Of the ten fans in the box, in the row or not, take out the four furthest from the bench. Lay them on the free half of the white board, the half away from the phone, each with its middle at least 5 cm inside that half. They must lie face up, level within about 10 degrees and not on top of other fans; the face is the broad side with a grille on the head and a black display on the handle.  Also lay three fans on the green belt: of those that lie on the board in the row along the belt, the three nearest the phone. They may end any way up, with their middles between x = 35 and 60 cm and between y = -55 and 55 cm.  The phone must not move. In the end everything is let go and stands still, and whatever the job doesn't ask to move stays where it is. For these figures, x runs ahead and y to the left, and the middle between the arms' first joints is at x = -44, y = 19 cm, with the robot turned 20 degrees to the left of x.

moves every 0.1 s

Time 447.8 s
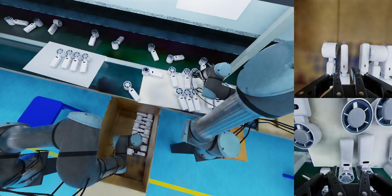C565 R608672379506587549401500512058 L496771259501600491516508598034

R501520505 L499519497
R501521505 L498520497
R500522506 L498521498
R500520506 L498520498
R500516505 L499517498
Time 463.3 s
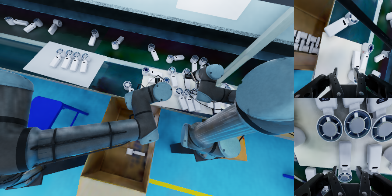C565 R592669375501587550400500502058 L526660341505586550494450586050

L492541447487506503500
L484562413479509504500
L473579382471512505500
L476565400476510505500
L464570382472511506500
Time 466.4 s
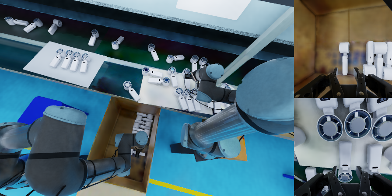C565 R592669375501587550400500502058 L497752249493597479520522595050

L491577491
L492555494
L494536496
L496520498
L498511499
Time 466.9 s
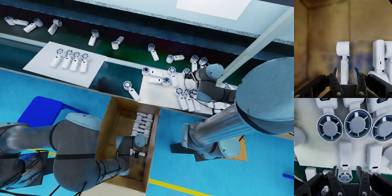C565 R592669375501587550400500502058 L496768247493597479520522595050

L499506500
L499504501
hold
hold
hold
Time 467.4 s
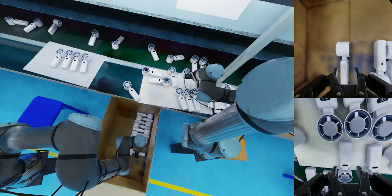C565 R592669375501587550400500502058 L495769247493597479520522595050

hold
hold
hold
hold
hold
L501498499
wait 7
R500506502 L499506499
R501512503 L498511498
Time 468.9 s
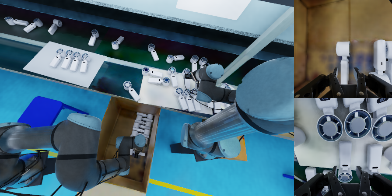C565 R592670375501587550400500502058 L495769247493597479520522595050

R501515504 L498514498
R501518505 L498518497
R501520505 L498519496
R501519505 L498518496
R501521505 L498519496
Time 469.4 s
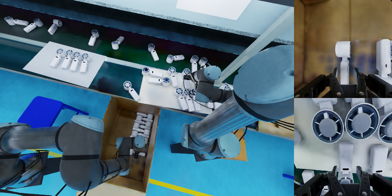C565 R592675376501587550400500502058 L495773246493597479520522595050

R500521505 L498520496
R500520505 L498519496
R500517504 L499517497
R500513504 L499514497
R500509503500500500460 L499511498500500500460
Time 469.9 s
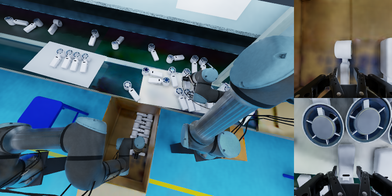C565 R592680377501587550400500502058 L494778245493597479520522595050

R500507503500500500460 L499509498500500500460
R500504503500500500460 L499506499500500500460
R500503502 L500504499
R500501502501500500460 L500503500500500500460
R500501501501500500460 L500502500500500500472
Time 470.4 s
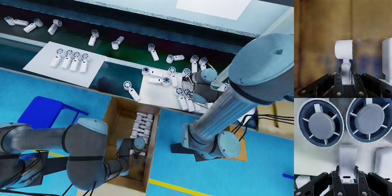C565 R592682378501587550400500502042 L494780245493597479520522595026

R500501500500500500460 L500502500500500500475
R500501500500500500460 L499502500500500500475
R499488501 L501479505500500500475
R498475503 L503457510
R496463506 L503434511
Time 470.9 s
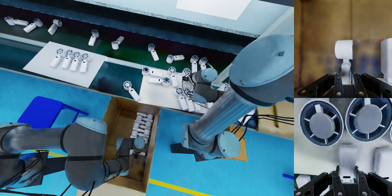C565 R592680378501587550400500502042 L495776245493597479520522595026

R495453510 L503418510
R493449512 L501411507
R492447513 L500408504
R493459511 L500430502
R492459512 L499430501
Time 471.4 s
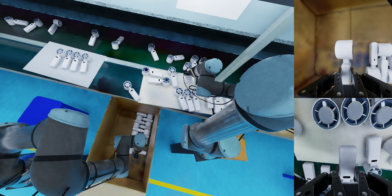C565 R590666381501587550400500502042 L495752247493597479520522595026

R491458513 L499429501
R493467511 L499443501
R495476508 L499459501
R497485505 L499476501
R499491503 L499487501
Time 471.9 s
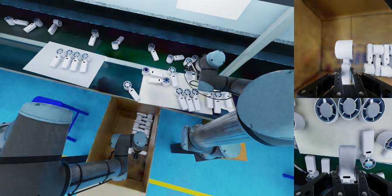C565 R588658384501587550400500502042 L495737247493597479520522595026

R499495502 L500494501
R500496501 L500496501
R500498501 L500498501
hold
hold
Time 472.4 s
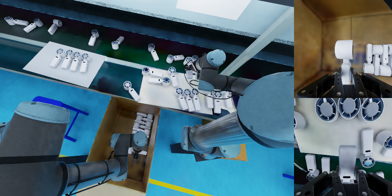C565 R588657384501587550400500502042 L495735247493597479520522595026

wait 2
R502501506
R507505523500504500490
R514512547499509501490
R521521573499515501490
R526533593499519500490
R527545605499522500490
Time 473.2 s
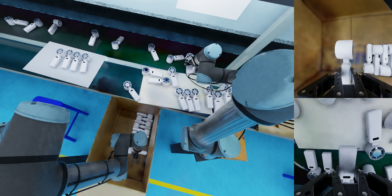C565 R592660397505587549401500510042 L495735248493597479520522595026

R526554605500523500490
R522556594501521500490
R516549573501516500490
R510535548501511500490
R506523528500506500490
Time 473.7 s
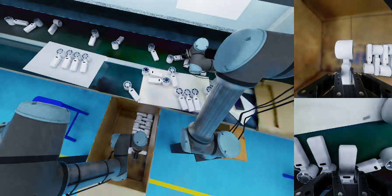C565 R599674425516587548405500531042 L495736248493597479520522595026

R503513514500503500490
R501507506
R501504503
R500502501
hold
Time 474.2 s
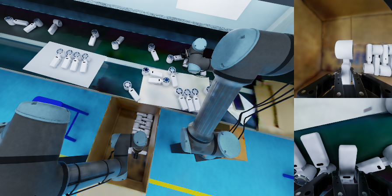C565 R599677428516587547406500533042 L495736248493597479520522595026

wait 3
L500479501
L501457502
L501437507508501499490
L502424511516503497490
L503418518523504496490
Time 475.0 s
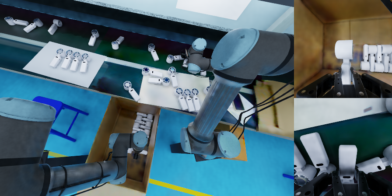C565 R599677428516587547406500533042 L496723249493599484521517596026

L504416523528505495490
L505416529531505495490
L506417534532505495490
L507419540533505495490
L508420544533506494490
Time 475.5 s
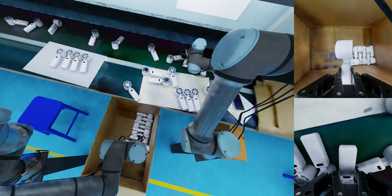C565 R599677428516587547406500533042 L498698258498599516526485595026

L510423550533506494490
L511425553533506494490
L512429558533506495490
L512432561533505495490
L513435564533505495490
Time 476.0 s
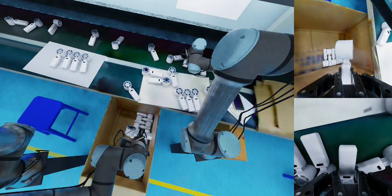C565 R599677428516587547406500533042 L501677274506587548530452583026

L515437567533505494490
L512452551525504496490
L508467535518503497490
L504480521510502498490
L502489511505501499490
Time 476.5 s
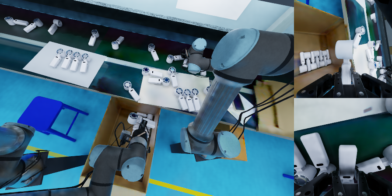C565 R599677428516587547406500533042 L504664288511573567531433568025

L500495506
L500497503
L499499501
hold
hold
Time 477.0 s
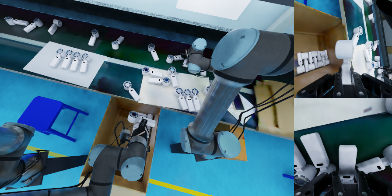C565 R599677428516587547406500533042 L504663289512572569531432566025

L505501507
L517502528
L533504561
L546507600500500499490
L551510637501501499490
L540509617
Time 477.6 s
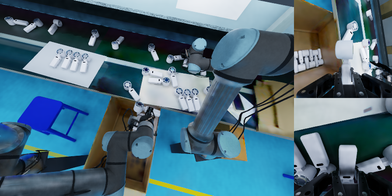C565 R599677428516587547406500533042 L514664310512572569530432566025

L532510636503501499490
L520508601
L513509615504500500490
L505510616505500500490
L501509603504500500490
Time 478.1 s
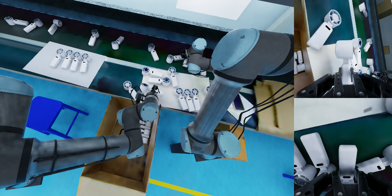C565 R599677428516587547406500533042 L520666345513569571530429564025

L499508576503500500490
L498506548
L499505525
L500504512
L501503505
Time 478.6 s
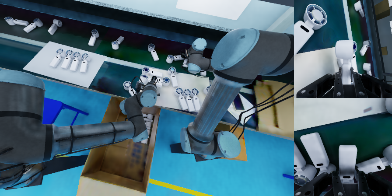C565 R599677428516587547406500533042 L520667360513568573530428562025

L501503502
L501502500
hold
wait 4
R500503500 L500506499
R500505500 L500512500
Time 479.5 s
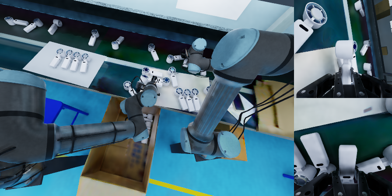C565 R599677428516587547406500533042 L520668360513568572530428562025

R500508500 L500518500
R500507500 L500518500
R500508500 L500519500
R500509499 L499521500
R500510499 L499522500
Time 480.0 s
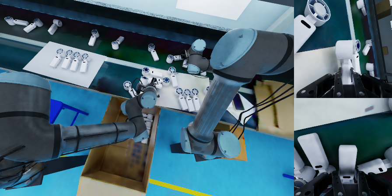C565 R599679428516587547406500533042 L520673360513568572530428562025

R500509499 L499520500
R500508499 L499516500
R500508499 L499513500
R500507499500500500516 L499510500500500500514
R500507499500500500516 L499508501500500500509
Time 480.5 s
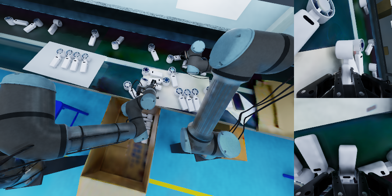C565 R599681428516587547406500533042 L520678360513568572530428562025

R500505499500500500516 L500506501500500500509
R500504499500500500516 L500504501500500500509
R499497497500500500516 L498502495500500500509
R499491495 L496500489
R498485494 L494499484
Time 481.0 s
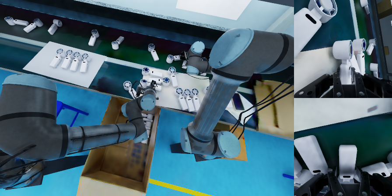C565 R599682428516587547406500533058 L520679359513568572530428562034

R498480493 L493497480
R498481494 L494496482
R491474481 L483483476501500500516
R484468468 L473470471501500500516
R477461457500500500476 L459458468495501500540
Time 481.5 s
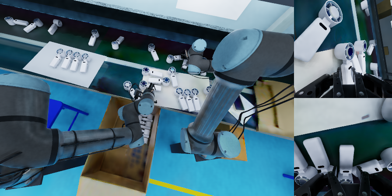C565 R597675424516587547406500533058 L516676352513568572530428562038

R472457449500500500476 L449451467489501499540
R470454444500500500476 L442449468483501498540
R469453442 L437449469480501498537
R469453441500508500485 L434449471478501497529
R469453440500516500500 L432449472477501497515
